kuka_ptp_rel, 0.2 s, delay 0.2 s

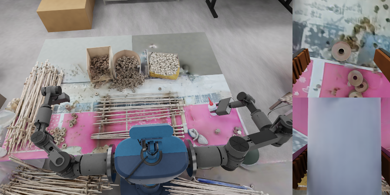R joints -16 13 -74 -56 -59 -71, 434 -531 62, 32 46 -83, -81 58 1, 59. L joints 2 40 -47 -88 69 -9, 547 642 104, 32 6 -95, 21 -98 1, 68. Camera -179 25 1212, 55 -3 -84, -6 -100 -1

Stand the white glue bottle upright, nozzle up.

R: PTP_REL {A1 -4.97, A2 0.70, A3 6.71, A4 15.03, A5 -2.09, A6 -13.37}
R: GRIP(54.3)
L: GRIP(67.4)
